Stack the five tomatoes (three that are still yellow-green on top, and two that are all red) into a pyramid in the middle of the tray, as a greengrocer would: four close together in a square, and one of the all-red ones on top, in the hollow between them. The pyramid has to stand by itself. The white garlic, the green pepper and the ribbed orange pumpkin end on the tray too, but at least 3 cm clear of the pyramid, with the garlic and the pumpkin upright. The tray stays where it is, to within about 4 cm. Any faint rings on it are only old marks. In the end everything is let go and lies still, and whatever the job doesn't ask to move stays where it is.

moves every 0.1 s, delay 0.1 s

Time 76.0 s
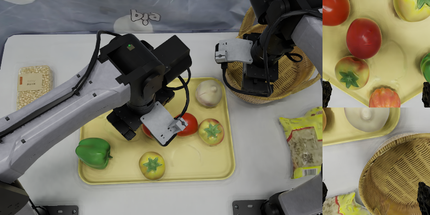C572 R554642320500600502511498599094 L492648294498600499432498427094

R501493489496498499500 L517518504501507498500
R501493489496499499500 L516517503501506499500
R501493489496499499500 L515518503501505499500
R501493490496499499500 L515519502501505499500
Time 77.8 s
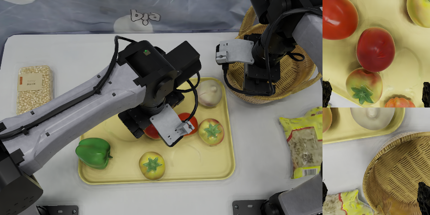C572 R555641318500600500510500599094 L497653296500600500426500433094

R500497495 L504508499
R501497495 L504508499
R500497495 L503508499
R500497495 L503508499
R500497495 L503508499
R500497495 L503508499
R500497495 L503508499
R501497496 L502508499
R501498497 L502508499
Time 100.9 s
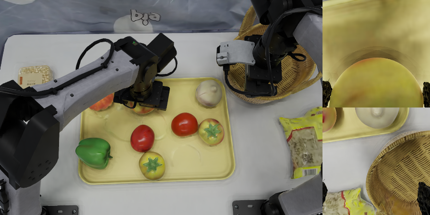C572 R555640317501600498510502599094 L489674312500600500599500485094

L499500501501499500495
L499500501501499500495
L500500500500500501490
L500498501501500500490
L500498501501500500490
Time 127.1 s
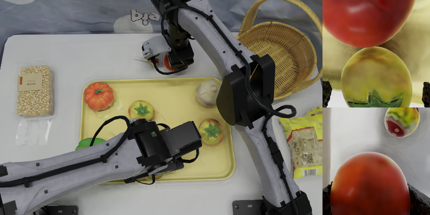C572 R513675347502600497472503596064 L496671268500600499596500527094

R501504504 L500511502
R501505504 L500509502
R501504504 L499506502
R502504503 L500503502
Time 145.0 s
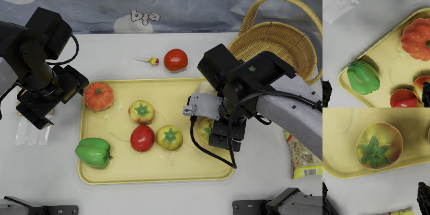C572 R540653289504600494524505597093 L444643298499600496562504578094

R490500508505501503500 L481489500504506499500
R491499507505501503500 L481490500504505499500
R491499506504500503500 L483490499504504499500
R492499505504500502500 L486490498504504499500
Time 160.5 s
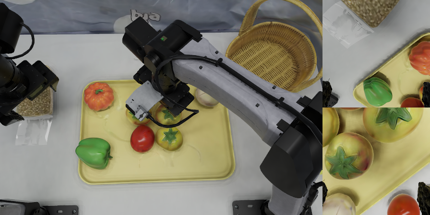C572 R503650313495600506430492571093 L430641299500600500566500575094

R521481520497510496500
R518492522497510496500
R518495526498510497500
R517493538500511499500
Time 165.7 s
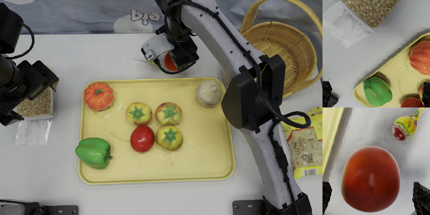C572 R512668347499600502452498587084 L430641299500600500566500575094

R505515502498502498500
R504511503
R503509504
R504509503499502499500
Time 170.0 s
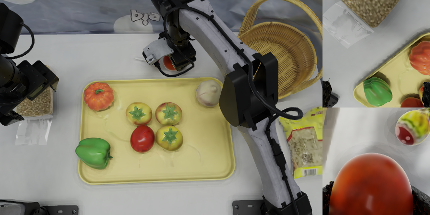C572 R512675348500600500453501588066 L430641299500600500566500575094

R502500497499500499495
R502500497499500499495
R502477497502500501495
R501453497505500503505
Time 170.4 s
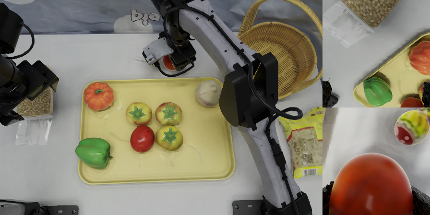C572 R512675348500600500453500588066 L430641299500600500566500575094

R501431497509501505500
R501410498514503508500
R501419498513502507500
R499417490512503507500
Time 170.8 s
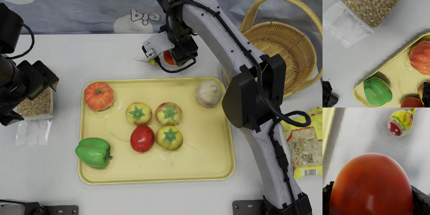C572 R512661348496600508455491589066 L430641299500600500566500575094

R497423481510504507500
R494436467505504505500
R491443458503503504500
R487452449501502503500
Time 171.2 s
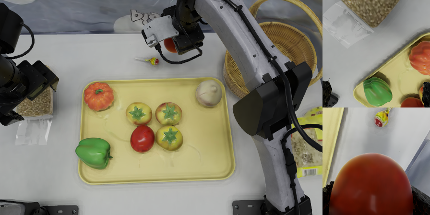C572 R512647346492599514460484590066 L430641299500600500566500575094

R489468459
R490478459499502501500
R491483458498503501500
R489484451497503500500
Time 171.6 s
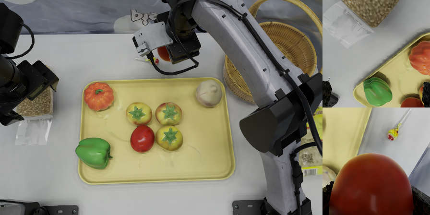C572 R509641333493599510462488592066 L430641299500600500566500575094

R487479463500502502500
R487478462501502502500
R491481458499503501500
R491484450497504500500
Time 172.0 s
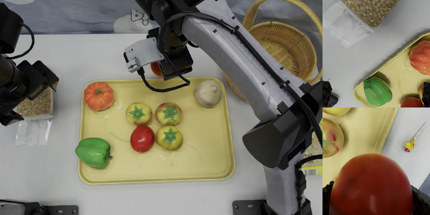C572 R505640324494600508463490592066 L430641299500600500566500575094

R491482459
R492485458499503501500
R494488457498504500500
R494490453498504500500
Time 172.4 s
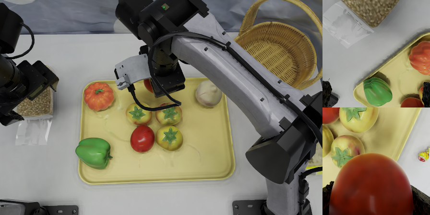C572 R501640312497600504465495594066 L430641299500600500566500575094

R492488460
R496494469500502501500
R498497479500502501500
R498501483500502501500
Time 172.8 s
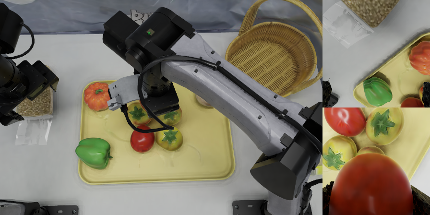C572 R499642302501600500467500594066 L430641299500600500566500575094

R495500485
R494499487502500503500
R493496488502500503500
R493493490503500504500
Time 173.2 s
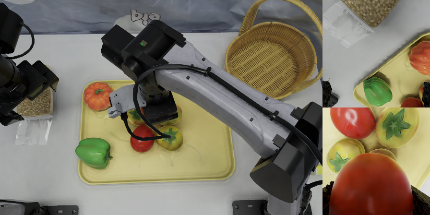C572 R499647298504600498470504595066 L430641299500600500566500575094

R494494490502499503500
R495496489502499503500
R496496490502499503500
R496495491502499503500
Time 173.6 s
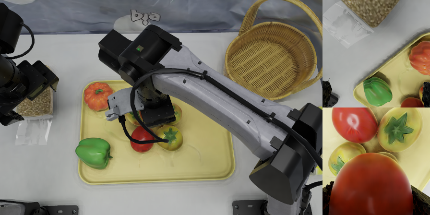C572 R499648297505600497471504595066 L430641299500600500566500575094

R496491493502499504500
R496490494503498504500
R496490494502498504500
R497490494502498504500
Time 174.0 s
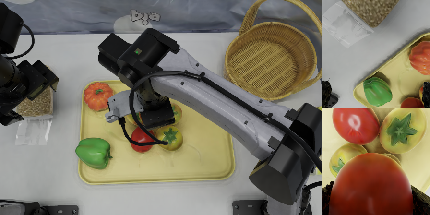C572 R499649296505600497471504596066 L430641299500600500566500575094

R497489494502498504500
R497490494502498504500
R497490494502498504500
R497490494502498504500
R497490494502498504500
R497490494502498504500
R497489494502498504500
R497490496502499503500
R498494498
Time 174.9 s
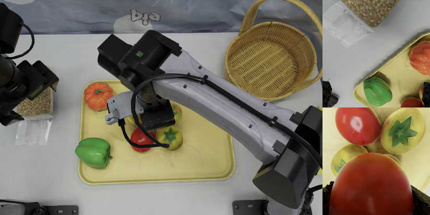C572 R498647295503600499470502595066 L430641299500600500566500575094

R499498499
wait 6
R499509499
R499516499
R499521499
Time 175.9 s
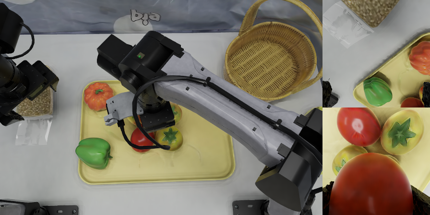C572 R498648295503600499470502595066 L430641299500600500566500575094

R498515501
R496511502
R496510502
R498511501
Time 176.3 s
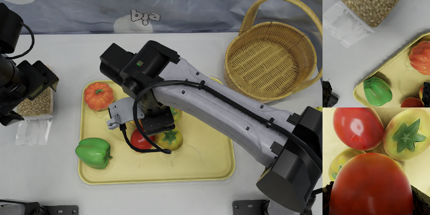C572 R498653295503600499470502595066 L430641299500600500566500575094

R498510501
R498509501
R498508501
R499509501
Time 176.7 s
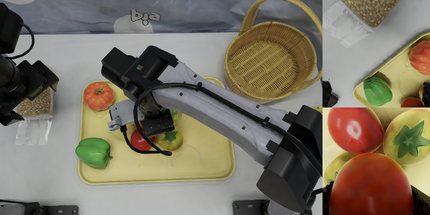C572 R498657295503600499470502595066 L430641299500600500566500575094

R499506501
R498503501
hold
hold
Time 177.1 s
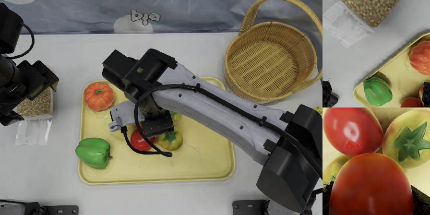C572 R498658295503600499470502595066 L430641299500600500566500575094

hold
hold
R500503499
R500505499
R501505499
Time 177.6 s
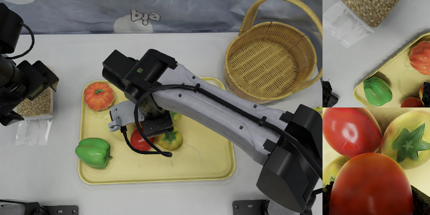C572 R498659295503600499470501595066 L430641299500600500566500575094

R500504500
R499503500
R499502500
hold
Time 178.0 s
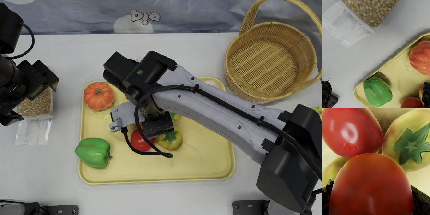C572 R498660295503600499470501595066 L430641299500600500566500575094

hold
R500501499500499500529
R500501499500499500529
R500500499500500500517
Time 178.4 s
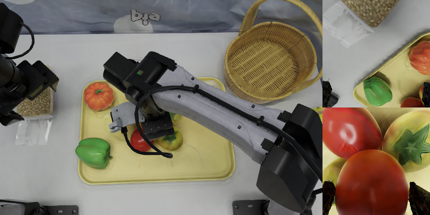C572 R498660295502600500470501595085 L430641299500600500566500575094

R500500500
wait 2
R505477500
R509454499
R526442499
R545439497
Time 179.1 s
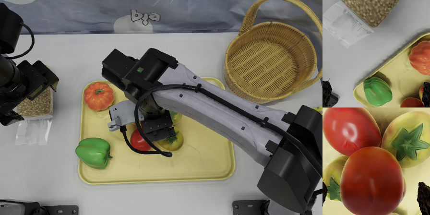C572 R497654295500600501470499595093 L430641299500600500566500575094

R560460493497499497500
R563480494496499495500
R560497492494497494500
R542504493494496494500
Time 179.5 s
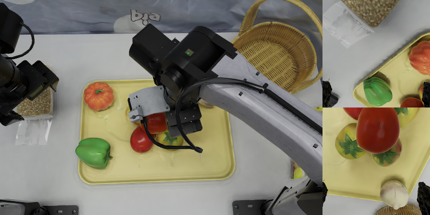C572 R514640295498600503472496596093 L430641299500600500566500575094

R539503494495496495500
R541502494496496497500
R550502494497497497500
R539500496497497498500
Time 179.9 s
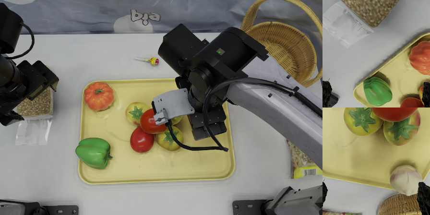C572 R524640294500600501472499596093 L430641299500600500566500575094

R536500497498496498500
R538502497497496498500
R548504495496497498500
R537502496497497498500
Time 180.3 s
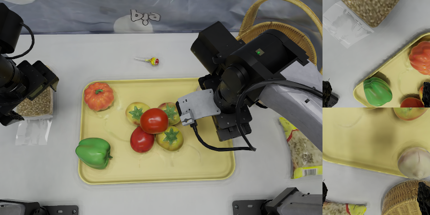C572 R536640294500600501472499596093 L430641299500600500566500575094

R535501495497495499500
R537502494496495498500
R544504494496496498500
R536502493496496498500
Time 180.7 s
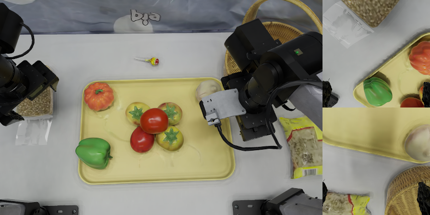C572 R547640294500600502473498596093 L430641299500600500566500575094

R530502492496495498500
R527502492495494498500
R527503491494495498500
R524503491494496498500
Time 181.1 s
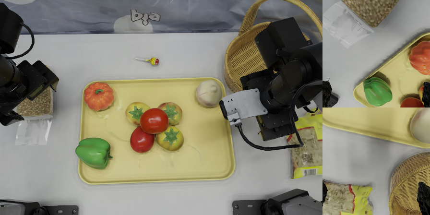C572 R556639295500600504473496596093 L430641299500600500566500575094

R520503490494496499500
R517503489494496499500
R515503489494497499500
R513503489494497499500
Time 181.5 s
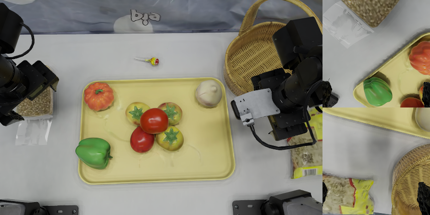C572 R562639295500600504471496596093 L430641299500600500566500575094

R513503489494497499500
R513503489494497499500
R511503490494498499500
R508503490494498499500
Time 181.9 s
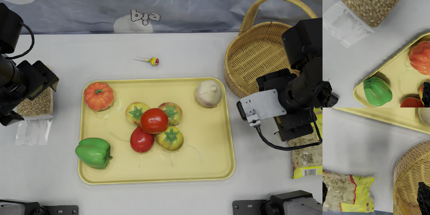C572 R564639295500600504471496596093 L430641299500600500566500575094

R505503490494498499500
R505503490494498499500
R505503490494499499500
R505503490494499499500
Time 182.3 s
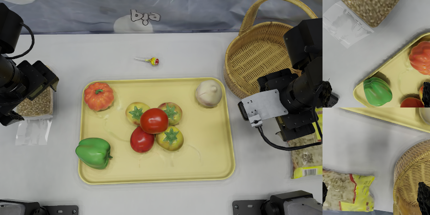C572 R565639295500600504470496595094 L430641299500600500566500575094

R505503490494499499500
R505503490494499499500
R505503490494499499500
R505503490494499499500
R505503490494499499500
R504502491494499500500
R502502493495499500500
R501502496497499500500
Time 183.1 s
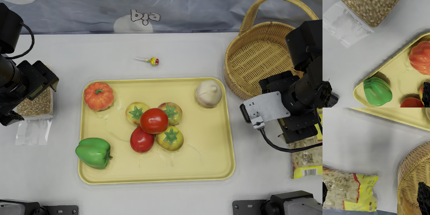C572 R566640293501600501469500595093 L430641299500600500566500575094

R499502498
R499502499
R499502499
hold
R499502499
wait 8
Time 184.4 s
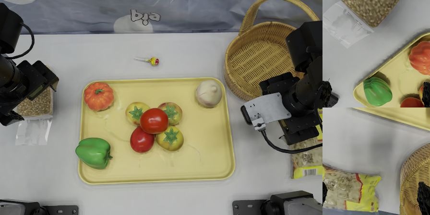C572 R566640292501600499469501595094 L430641299500600500566500575094

hold
hold
hold
hold
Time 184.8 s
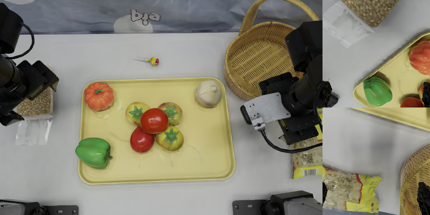C572 R566640292501600499469501595094 L430641299500600500566500575094

hold
hold
hold
hold
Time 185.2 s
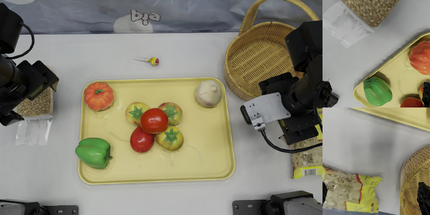C572 R566640292501600499469501595094 L430641299500600500566500575094

done
